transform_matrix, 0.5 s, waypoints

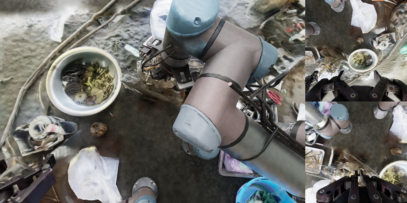R 362 -230 409, 0 -1 -100, 41 91 -1, 9. L 385 170 594, 38 -27 -89, 60 80 1, 87. Camera 277 -51 899, 10 -16 -98, -67 -74 5
right matrix: -0.913 0.409 0.002 0.362 0.409 0.912 -0.011 -0.230 -0.006 -0.009 -1.000 0.409; gripper: 0.009
left matrix: -0.705 0.601 0.377 0.385 0.538 0.799 -0.270 0.170 -0.463 0.012 -0.886 0.594; gripper: 0.087

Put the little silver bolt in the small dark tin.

right matrix: -0.900 0.435 0.002 0.361 0.435 0.900 -0.009 -0.226 -0.005 -0.007 -1.000 0.413; gripper: 0.000
left matrix: -0.705 0.601 0.377 0.388 0.537 0.799 -0.270 0.176 -0.463 0.012 -0.886 0.603
